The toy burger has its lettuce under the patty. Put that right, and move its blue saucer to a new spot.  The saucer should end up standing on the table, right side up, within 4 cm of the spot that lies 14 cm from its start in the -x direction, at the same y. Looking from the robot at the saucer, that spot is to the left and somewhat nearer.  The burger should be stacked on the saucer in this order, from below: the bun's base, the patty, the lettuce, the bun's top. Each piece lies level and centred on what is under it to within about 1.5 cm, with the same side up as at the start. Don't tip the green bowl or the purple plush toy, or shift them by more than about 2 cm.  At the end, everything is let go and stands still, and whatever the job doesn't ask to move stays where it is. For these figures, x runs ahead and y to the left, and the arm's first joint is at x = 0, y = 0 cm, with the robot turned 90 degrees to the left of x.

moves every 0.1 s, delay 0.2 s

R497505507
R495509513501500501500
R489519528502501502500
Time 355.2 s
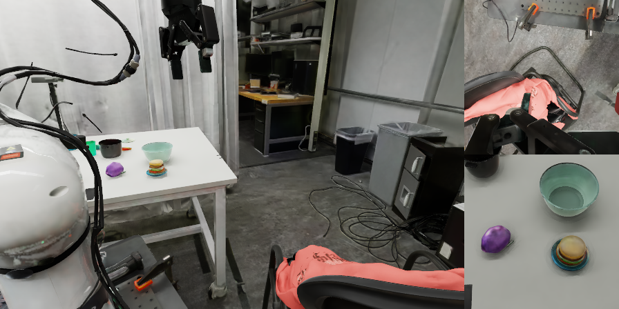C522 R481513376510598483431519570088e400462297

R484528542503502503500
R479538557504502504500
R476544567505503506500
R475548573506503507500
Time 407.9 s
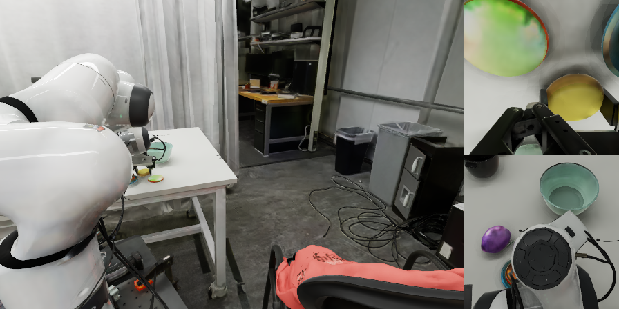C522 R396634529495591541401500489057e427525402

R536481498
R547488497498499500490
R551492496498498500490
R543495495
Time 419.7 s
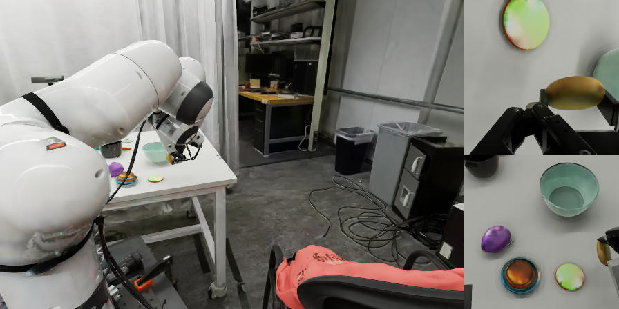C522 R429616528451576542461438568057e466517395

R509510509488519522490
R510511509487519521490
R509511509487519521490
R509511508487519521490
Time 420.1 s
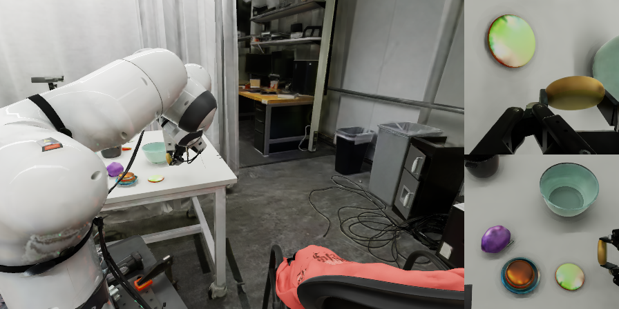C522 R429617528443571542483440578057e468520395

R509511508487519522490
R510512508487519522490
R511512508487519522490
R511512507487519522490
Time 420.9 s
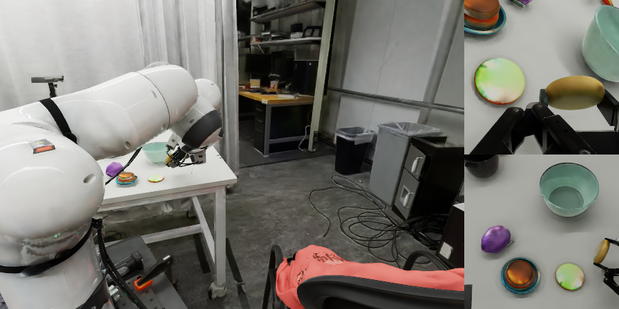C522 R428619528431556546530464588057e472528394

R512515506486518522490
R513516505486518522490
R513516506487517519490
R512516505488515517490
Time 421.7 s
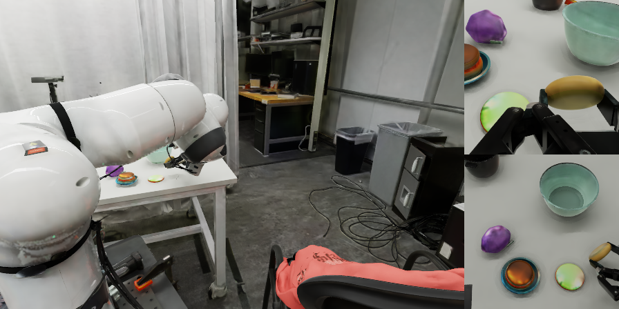C522 R428622528426541554558497582057e475535392

R513519505497505502490e492512503
R513517505498505502490e493510503
R513516505498504501490
R512516504499503499490
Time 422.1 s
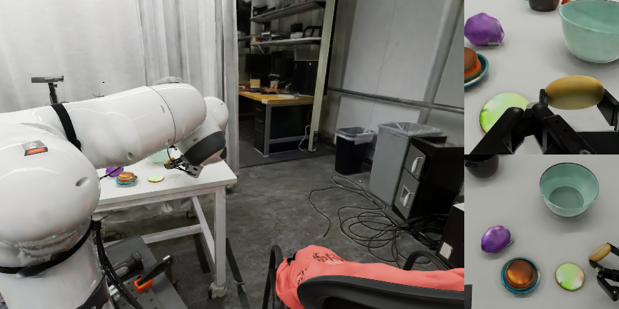C522 R428623529426539555560500580057e474536392

R512516504499502498490
R512516503499502498490
R512516503498502498490
R510514502
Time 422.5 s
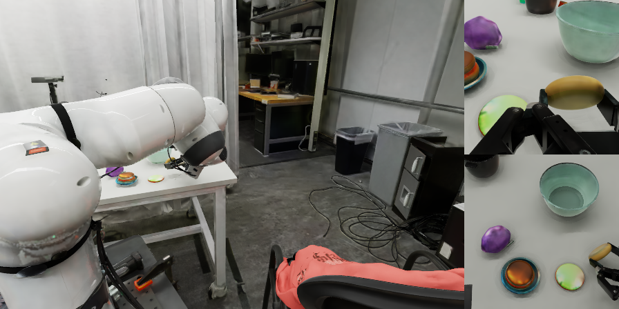C522 R429623529427539556561500580057e474537392

R506510502
R503505502
R500502501
R500500501
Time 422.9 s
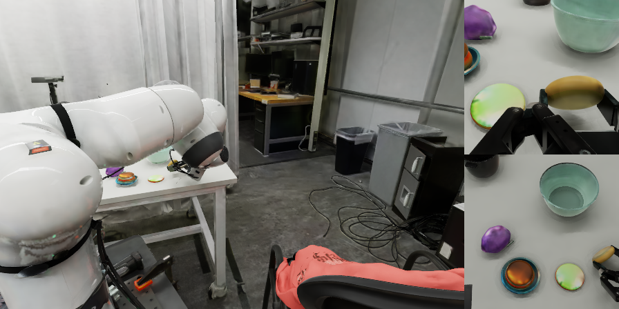C522 R431627529428541556561500579057e473538393

hold
hold
hold
hold
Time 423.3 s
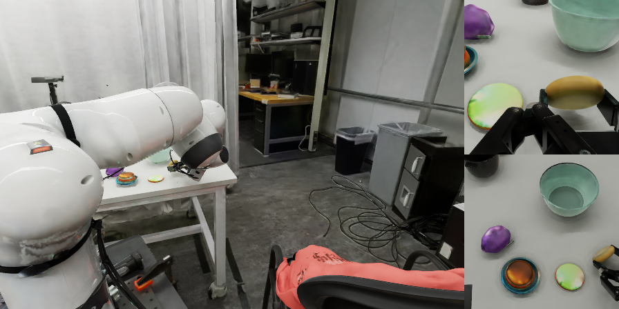C522 R431627530428540557562500579057e472539393

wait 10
R500501498
R500503498
R499505498
R499506499
R499507499
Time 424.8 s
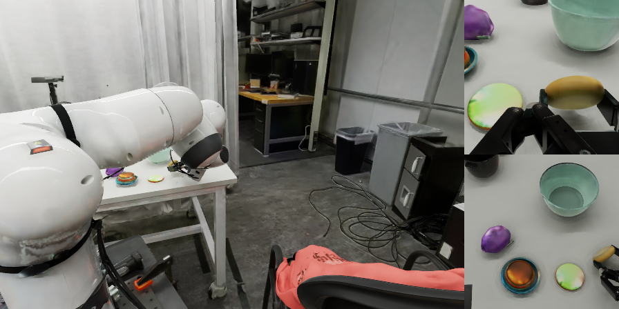C522 R431627530428541556562501579057e472539393

R499507500
R499507500
R500506500
R500505501501500500532e494501503
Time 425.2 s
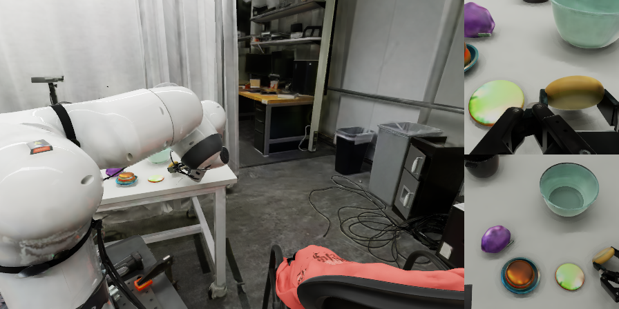C522 R431628529428541556562501579057e472539393

R500504502501500500532e493500503
R500502503502500500531
R500498505502500499522
R500496505503501499513
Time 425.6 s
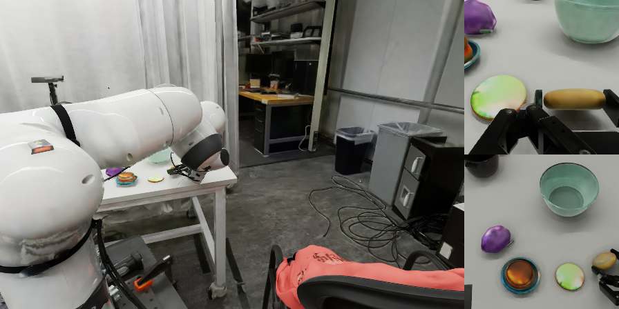C522 R431630528427541555561503579075e472540393

R500497504502501499505
R500498502
hold
hold
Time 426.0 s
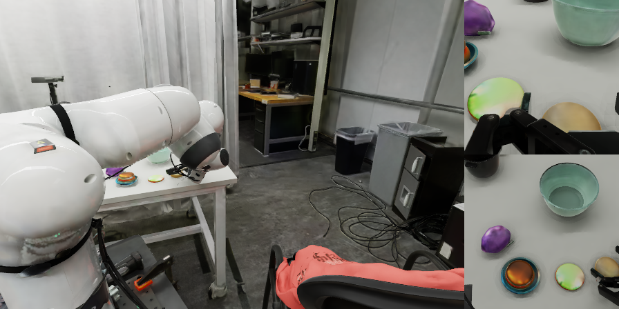C522 R431629529428540556562501579088e471539394

hold
hold
hold
hold
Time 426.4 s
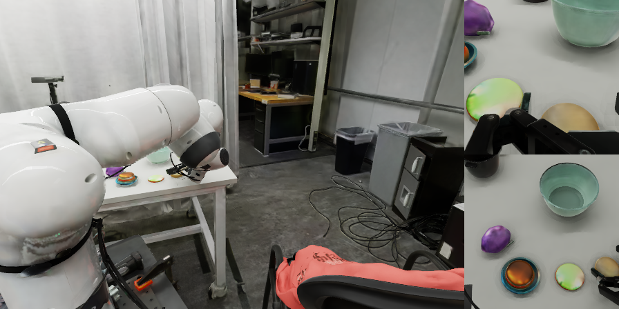C522 R431629529428540557562500579088e471539394

R500495499
R500489498
R500485496502495496500
R499483494504489491500
R500485490506484487500
R498487488506479485500
R498490487506477483500
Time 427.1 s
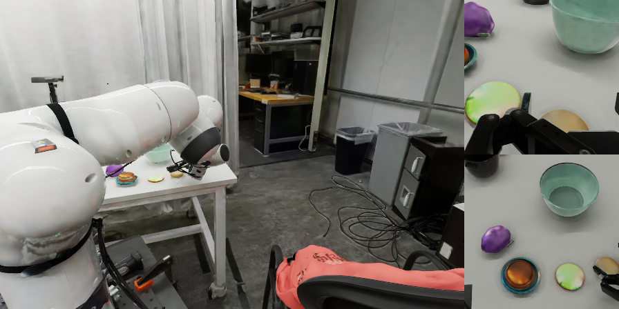C522 R432624530427543553555491583088e470535394

R498492487507477483500
R499493489507477483500
R499495490507477483500
R500496490507477482500
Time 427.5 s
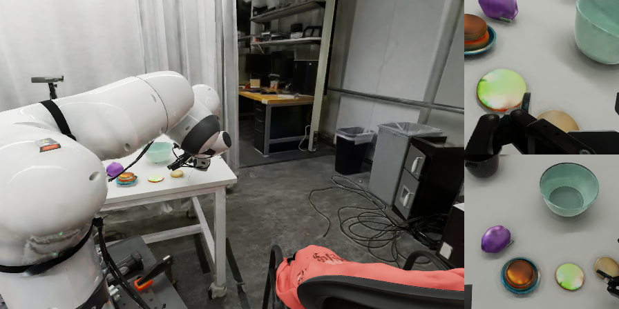C522 R431621527425551543537479590088e468531395

R501497490508477482500
R501498490508477482500
R502499489507477482500
R503500489507477482500
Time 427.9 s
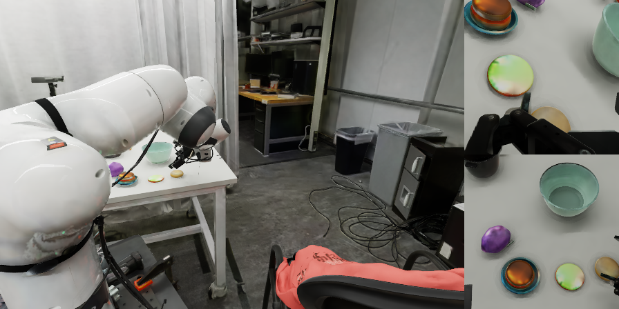C522 R431618526428561532513467593088e465529397

R503500489507477482500
R504500489507477482500
R504501488506477482500
R505501487506477482500
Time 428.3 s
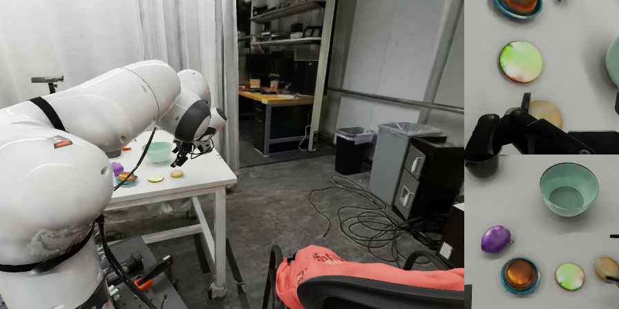C522 R431616524434572522484458589088e461526398

R506502487506477482500
R507502487506477481500
R508502487506477481500
R509504487506477481500
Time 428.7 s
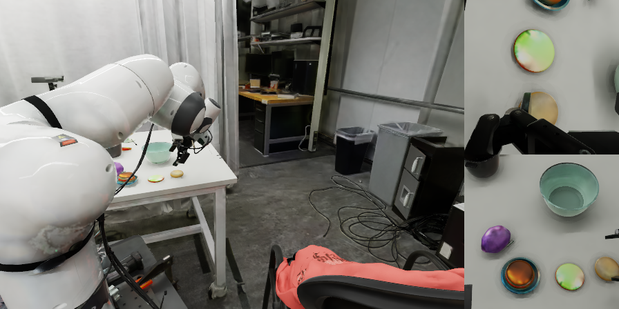C522 R432615523444581516459456580088e458523399

R509507487506477481500
R509511487505477481500
R509514488505477481500
R508515491506477481500
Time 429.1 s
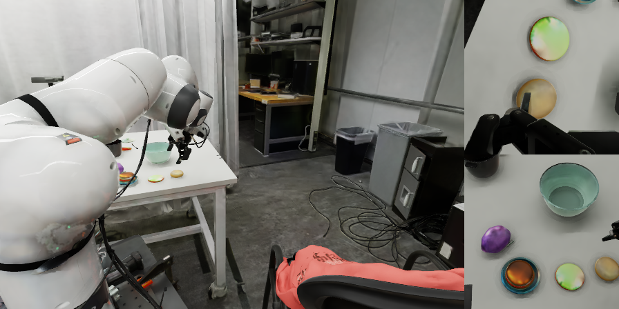C522 R433614522456589512436459565088e455521399

R508516493506477481500
R507516495507477481500
R507516497507477481500
R506517498508477481500
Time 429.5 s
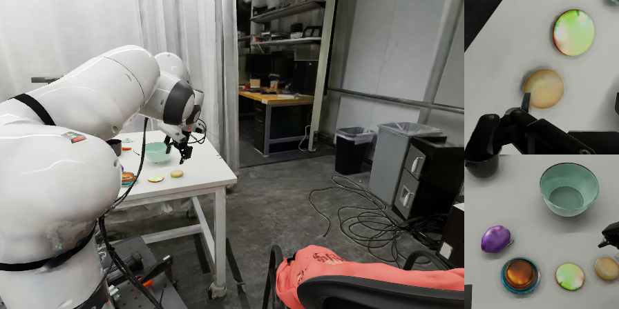C522 R435617522469595511418468547088e451520400

R506517498508477480500
R506518498508478480500
R505518497507478481500
R505519497507477481500
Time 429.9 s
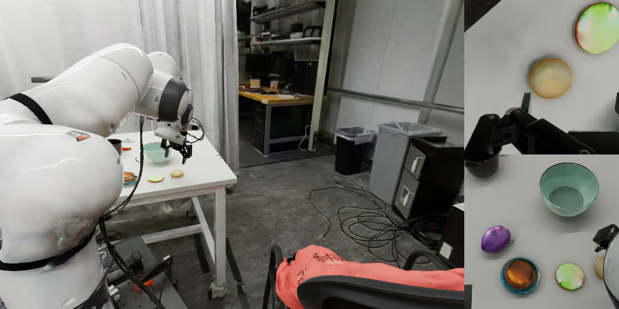C522 R436619524482597514406479528088e448519400

R505519497507477481500
R504525496506482485500
R502528495503487489500
R502527494502491493500
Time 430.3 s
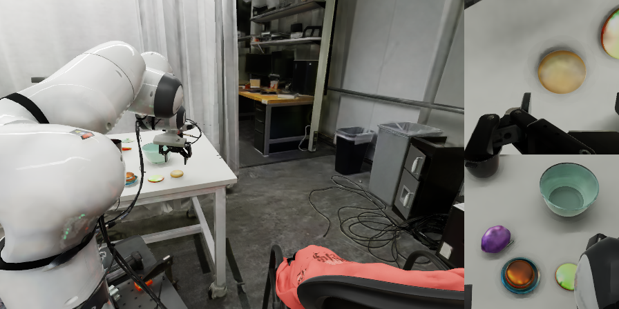C522 R436623525496598519401494508088e445519401

R502526495501494496500
R501525497501496497500
R500525498500496498500
R499524498500497498500
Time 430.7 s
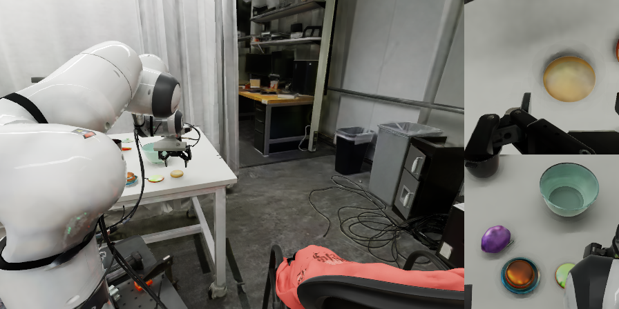C522 R437628524499598520400499503088e444519401

R498524500501497498500
R498523501501497498500
R498521502501497498500
R498520502501497498500
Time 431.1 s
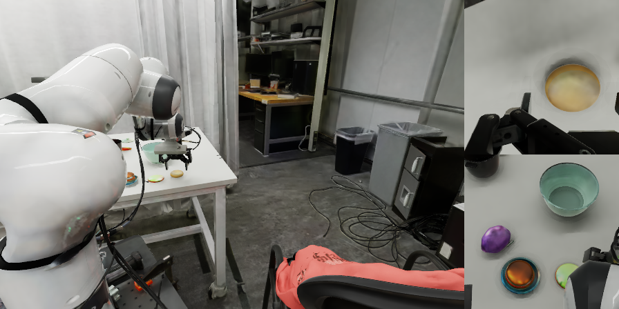C522 R437631523499598519400499503088e444521401

R499518503501497498500
R499516503501498498500
R499515504501498498500
R499514504501498498500
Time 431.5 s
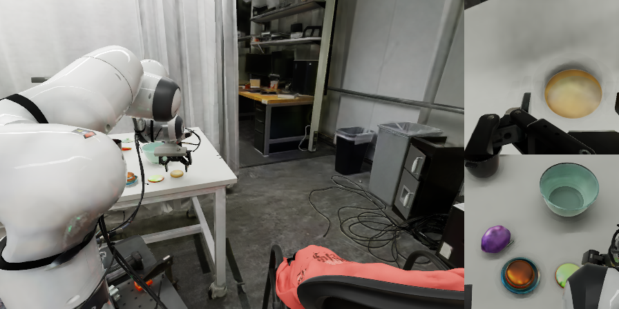C522 R437632523499598519400499503088e443522401

R498514503501498499500
R498514503501498499500
R498513502
R498509503
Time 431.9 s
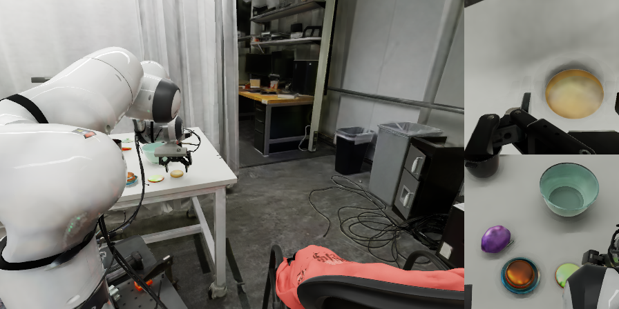C522 R437634523500598519400500502088e443523401

R498504502
R498499502
R498497501
R499497500
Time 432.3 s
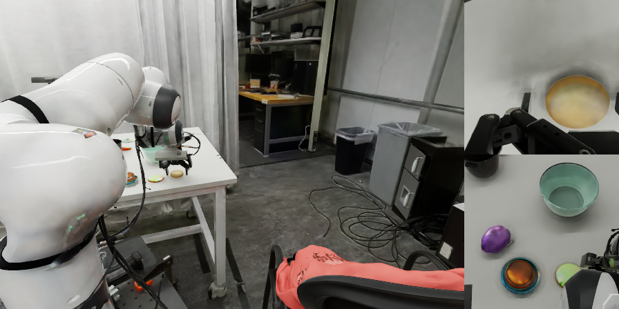C522 R437637524501598520400501501088e443526402

R500498498
R501499497
R502500497
R501500497
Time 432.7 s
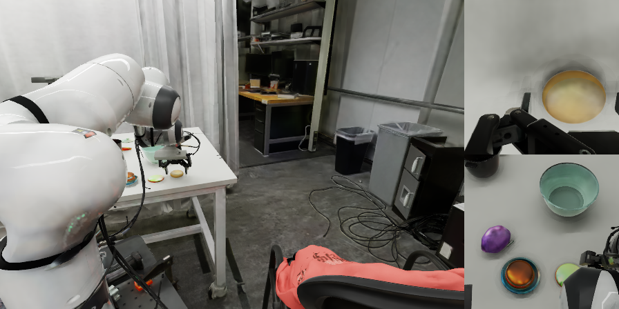C522 R437636524500598521400500501088e443526402

R501500497
R500500496
R499500496
R499500496
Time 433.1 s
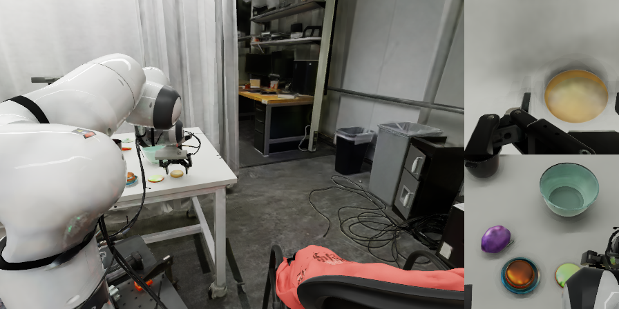C522 R437636524500598521400500501088e443526402

R500500497
R500499498
R501498498
R501498498
R501498499
R501498499
R500498499
R500498499
hold
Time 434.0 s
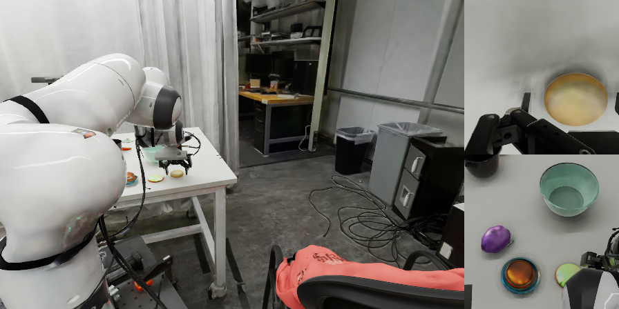C522 R437636524500598520400500501088e443526402

hold
hold
hold
hold
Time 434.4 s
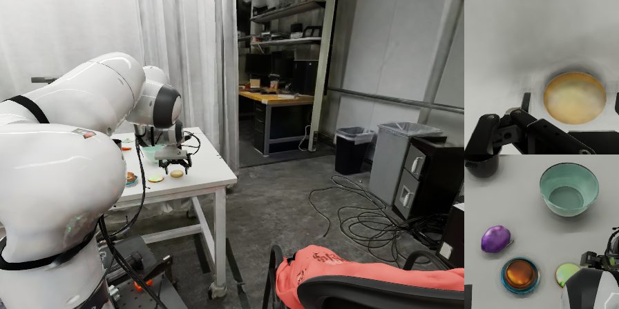C522 R437636524500598520400500501088e444525402

R500500500500500499460
R500500500500500499460
R500500500500500499460
R500500500500500500467
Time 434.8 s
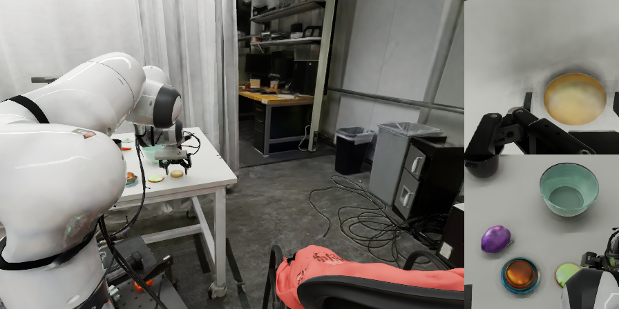C522 R437636523500598520400500501071e444525402

R500500500500500500476
R500501500500500500483
R500501500500500500483
R500501500500500500483
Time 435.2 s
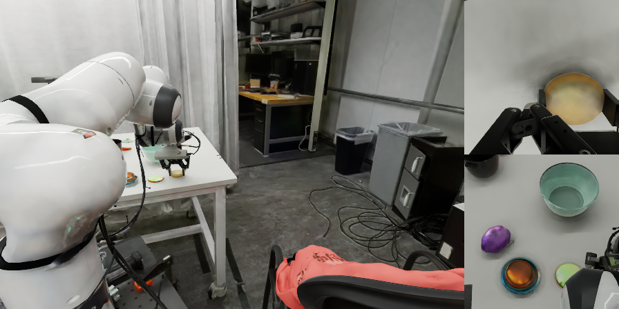C522 R437636523500598520400500501060e444524402

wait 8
R500497500
R500493500
R499485500
R498478499
R493468497
R488462493
R475464487
R465468481
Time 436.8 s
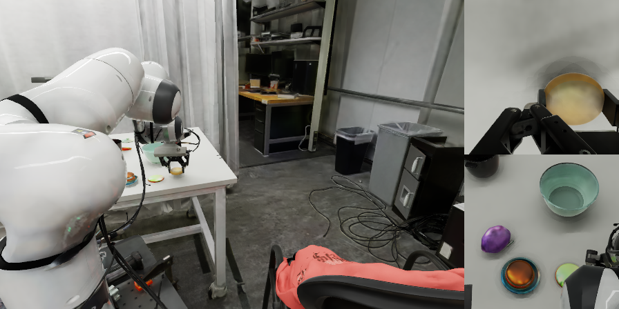C522 R436629524501598521400501500060e443519401

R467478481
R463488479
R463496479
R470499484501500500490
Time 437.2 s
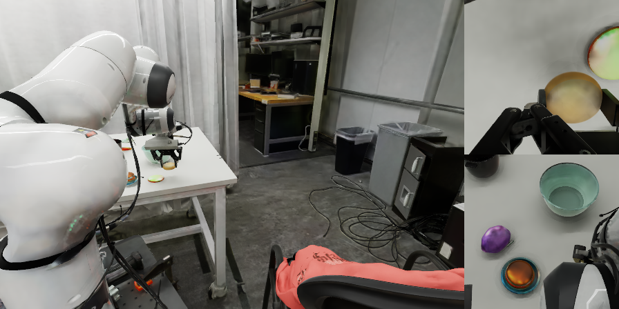C522 R427623520500598519400500500053e440512400

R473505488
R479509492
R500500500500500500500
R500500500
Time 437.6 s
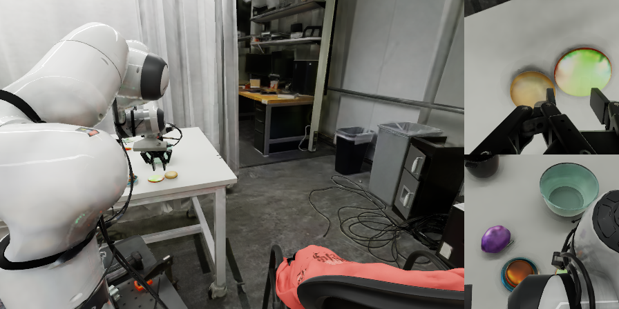C522 R417625514500599517400500500043e438509399

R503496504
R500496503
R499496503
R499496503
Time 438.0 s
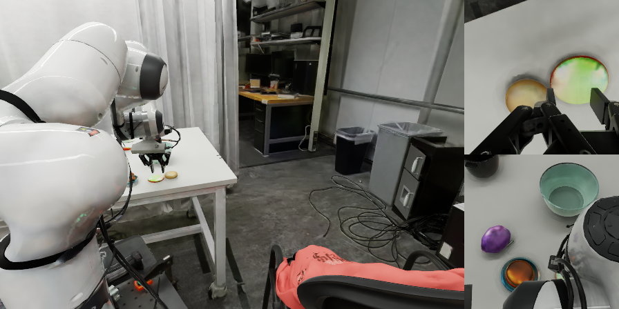C522 R418626513500599517400500500043e437508399

R503496501501501500467
R507495499501501500467
R516495494502504500471
R523494490504506501480
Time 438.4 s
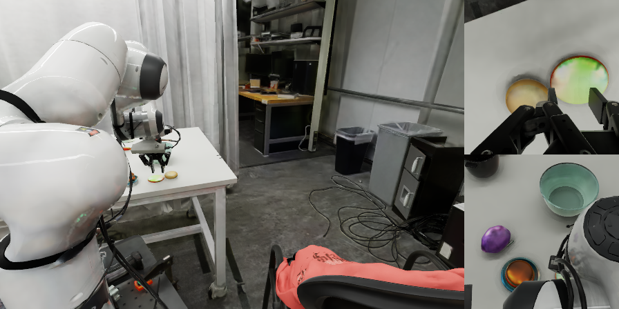C522 R419626513501599516400501501026e438507398

R528499487505507501489
R530504485505507501500
R522510488504505501500
R512514494503503501500
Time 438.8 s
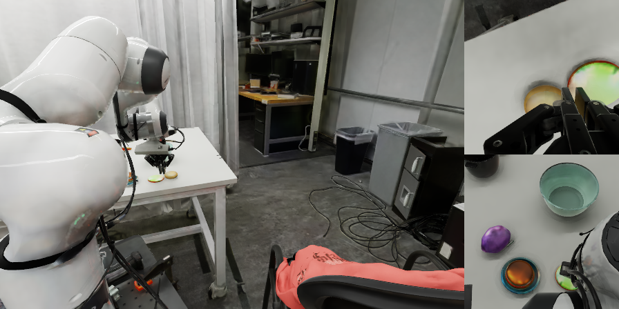C522 R426627510502598518400501507011e440505398

R503513499503501501500
R498512504503500501500
R497510508504500501500
R497510510504500501500
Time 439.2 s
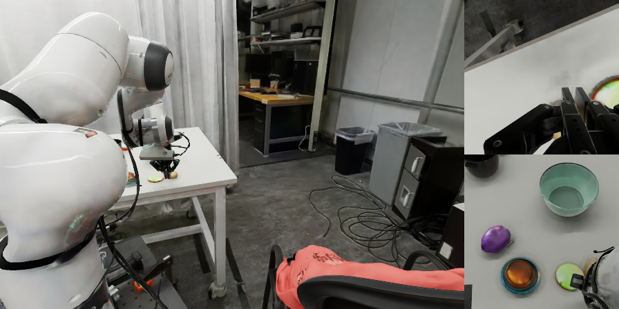C522 R430631506502598518400501509011e442504397

R497508513504500500500
R497506515504500500500
R498504519504500500500
R498503523504500500500
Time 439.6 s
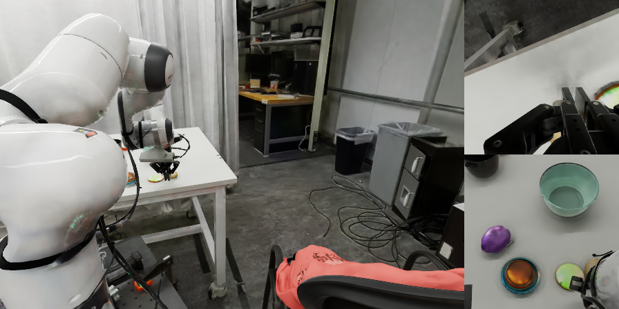C522 R430632506502598518400501509011e442505397

R498504528504500500500
R498505531503500500500
R498506532
R498506532
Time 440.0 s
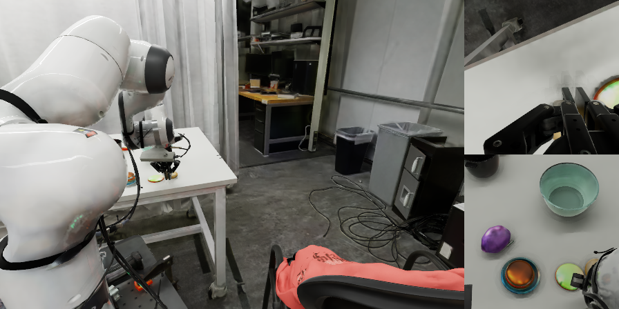C522 R430632510502598519400500510011e442507398

R497505531
R496505530
R496506527
R495506524
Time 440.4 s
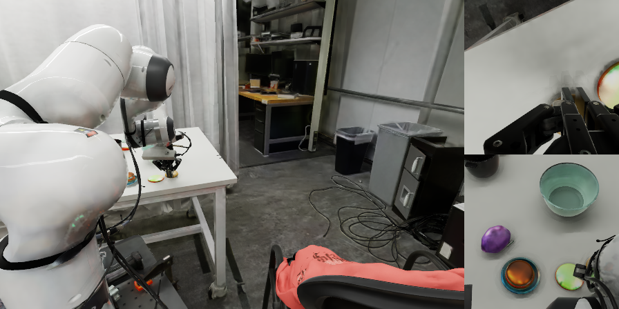C522 R431632515503598519401501511011e441511399

R495504517
R495501512501498502500
R495494511501498502540
R495488511501497502540
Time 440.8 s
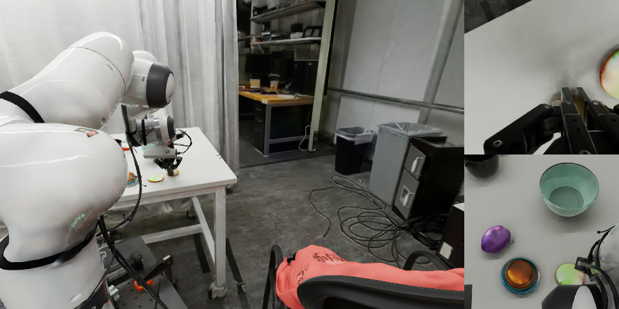C522 R431632518504598520401502511011e440514400

R495484518503490502540
R495482523504484503540
R496486519503486503540
R498491521503484503540
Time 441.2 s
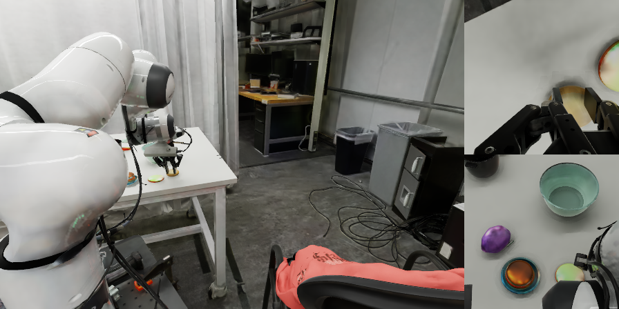C522 R431629520503597522400502504039e441514400

R499497522504483503533
R498500521504484503524
R498504522504486503516
R499505522503488503507
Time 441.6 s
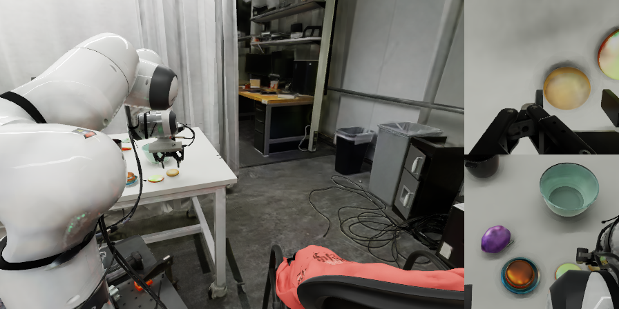C522 R431625524498597525401501488077e443516400

R499505522503489503500
R499505521503490503500
R500506520503491503500
R500508519503492502500
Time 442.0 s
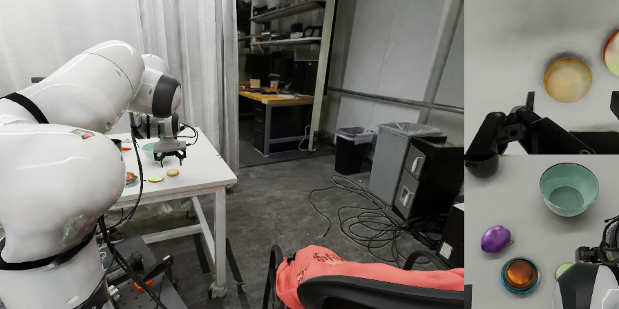C522 R431626527495597526402501479081e444519401

R500508517503494502500
R500507514503496502500
R500505512502497502500
R501503511502498502500
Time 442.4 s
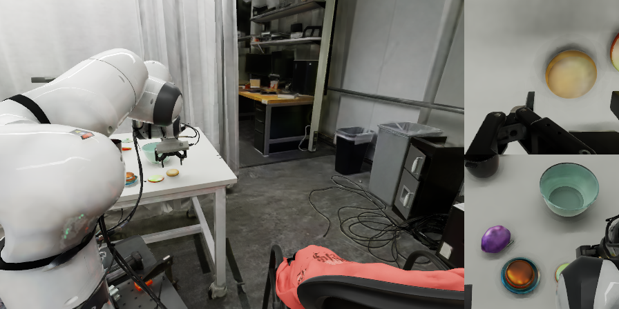C522 R431627529494596527404501473081e444523401

R501502510502498502500
R501501509502499502500
R501501508
R502499507
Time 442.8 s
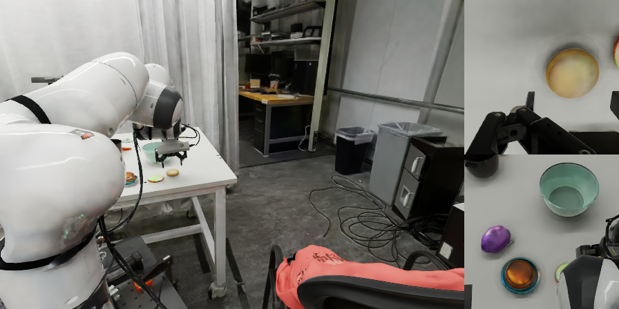C522 R430628530493596527404501471081e444525402

R502498505
R501497503
R500498501
hold
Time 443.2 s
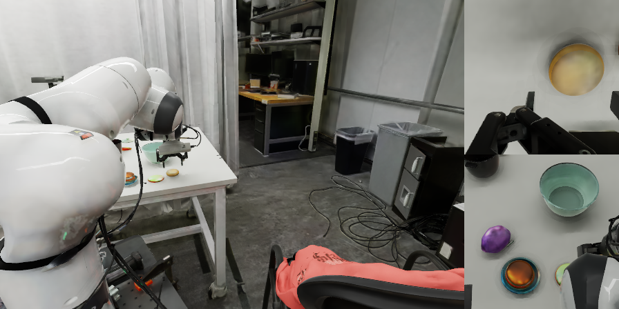C522 R431628532491595529404500472081e445527402

hold
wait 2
R500500496498502499492
R500500493497505499492
R500501490495508499494
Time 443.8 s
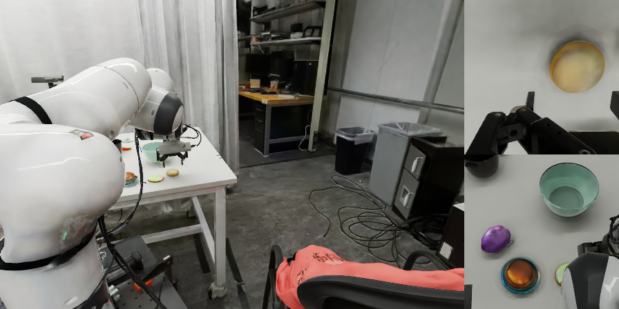C522 R431628532491596528404500472075e445528402

R500501489494511498500
R500500490494512497500
R502500492495511497500
R503501494497509496500
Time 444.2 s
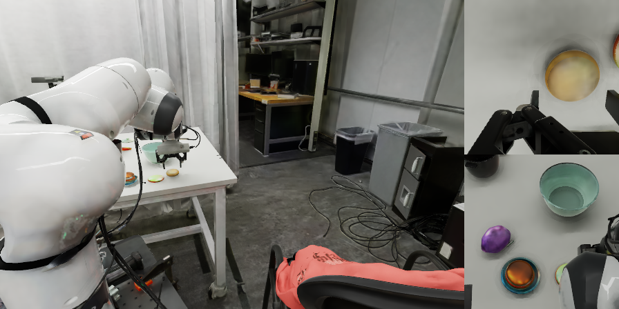C522 R430630529492597524403498478072e444528402

R504502495497508497500
R504504495497507497500
R504504496498507497500
R504505498499505498500
